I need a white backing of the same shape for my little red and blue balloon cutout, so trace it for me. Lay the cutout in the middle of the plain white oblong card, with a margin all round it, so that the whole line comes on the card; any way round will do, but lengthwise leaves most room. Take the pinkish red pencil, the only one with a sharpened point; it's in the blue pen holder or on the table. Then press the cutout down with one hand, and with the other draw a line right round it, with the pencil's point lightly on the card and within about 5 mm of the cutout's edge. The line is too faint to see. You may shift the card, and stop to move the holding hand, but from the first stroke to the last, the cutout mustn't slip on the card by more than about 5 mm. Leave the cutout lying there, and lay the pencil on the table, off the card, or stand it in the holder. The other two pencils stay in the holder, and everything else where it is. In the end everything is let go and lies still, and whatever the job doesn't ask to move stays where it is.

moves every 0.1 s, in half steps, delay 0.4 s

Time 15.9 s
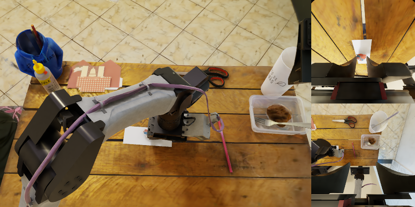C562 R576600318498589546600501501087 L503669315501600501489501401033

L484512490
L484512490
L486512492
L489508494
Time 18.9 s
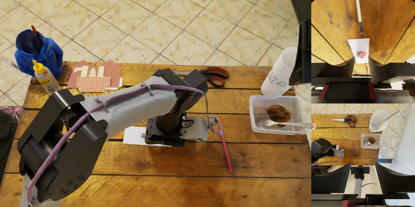C562 R576602317497591542600502501076 L501669314499600499491499400046

R477552509484500496493 L493466482498462476500
R477556509486502494488 L491468483498464476500
R475562511487502496488 L491470483498464476500
R472564509487500496493 L490470485498464476500
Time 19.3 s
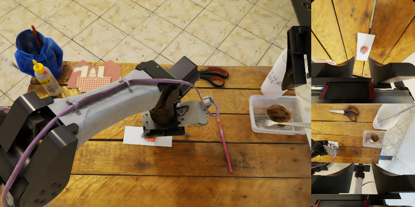C562 R571610319496594533600502506052 L501662316513599507514505401046

R470568510486500497487 L490466487500464475500
R469572512487500496488 L489468486500464475500
R468574510484500496493 L487470485498464476500
R469578509484500496495 L489470486500464475500
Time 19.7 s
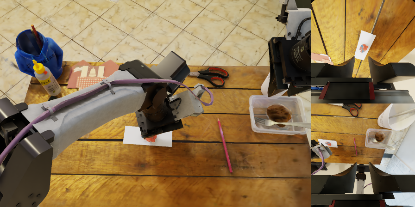C562 R567620321496597525600502507041 L499658316520597511530505405046

R469580509484500496495 L489470486500464475500
R470578507486500494500 L487472485500464475500
R470580507484500496500 L486472486500464475494
R472580506484500496500 L484474485500464475494
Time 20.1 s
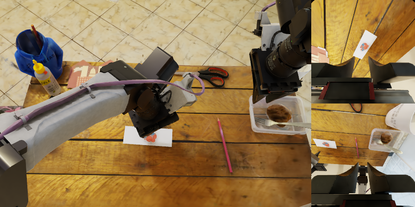C562 R561632323496598518600502509027 L498655316528594518545504411046

R475576506484500496500 L486476486498466476500
R477574503486500494500 L486478486498466476500
R480566503487498496500 L487480487498466476500
R484560502487498496500 L486482486498468476500
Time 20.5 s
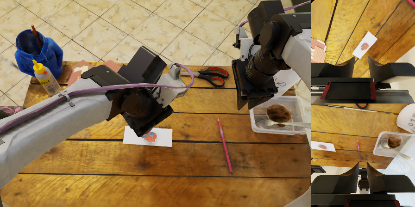C562 R556645325497599510599502510025 L496651316534591526559501419041

R487548501490498496500 L489484486498474479500
R489540500493500496500 L490486487498476482494
R492534500 L491488489498480484494
R494530497 L491490489498482484500
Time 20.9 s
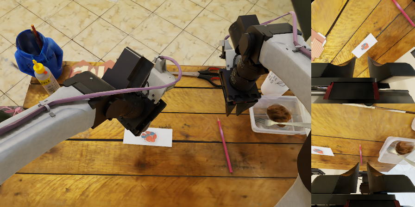C562 R553656326498600502599502511025 L494649316538587533571496429041

R496528496 L490490490500482486500
R496524496 L490490490499484487500
R496524499497498497500 L490492490500484489500
R496524499 L489492492500484489500
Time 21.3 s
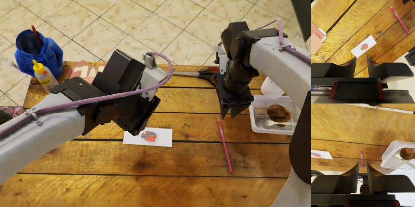C562 R552662326498600500599502511025 L493647316540584537577491437035

R496524499 L489492492500486489500
R496518496 L490492493500488492500
R496512496 L491494494501492493500
R497508497 L493496493500494494500
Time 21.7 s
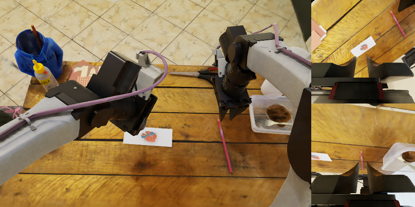C562 R552664326498600499599502511025 L493647315541583539580489440035

R497508497 L493496493501494496500
R497508497 L493496493501494496500
R499508499 L493496496501496496500
R501504499 L496498499
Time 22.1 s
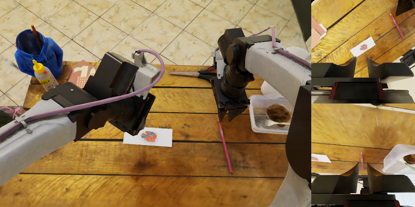C562 R551666326498600499599502511025 L493646315541582540581487443035

hold
hold
hold
hold
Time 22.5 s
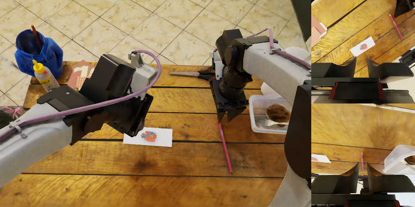C562 R551667326499600498599501512025 L492646315542581542582486445035

hold
R496512501500502500500
R493522501
R491528497497504500500
R494522494
R497518497
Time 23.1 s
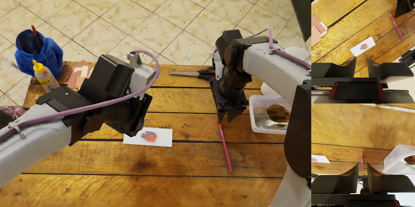C562 R551667326499600499599501512025 L492646315542581542582486445035

R497516500
R499516499
R499516496
R499516499
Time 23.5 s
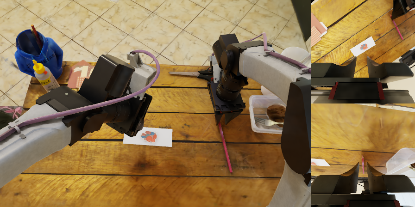C562 R550671326500600498599501510025 L492646315542581542582486445035

R499516499
R499512499
R499506496
R499504499
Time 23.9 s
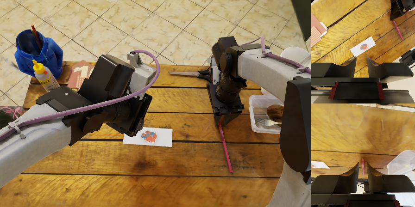C562 R550673326500600498600501510025 L492646315542581542582486445035

R499504499
R499504499
R499504499
R499504499
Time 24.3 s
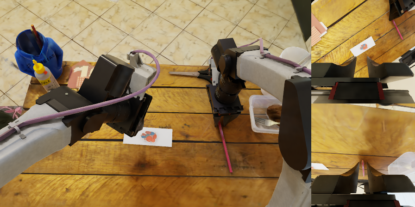C562 R550674326500600498600501510025 L492646314542581541582486445035

hold
R499504499
R499504499
R499502499
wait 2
R499502499500500500475
R499502499500500500475
R496502496499500501490
R494502497497500503495
R494502497497500503495
R494502497497500503495
R494502497
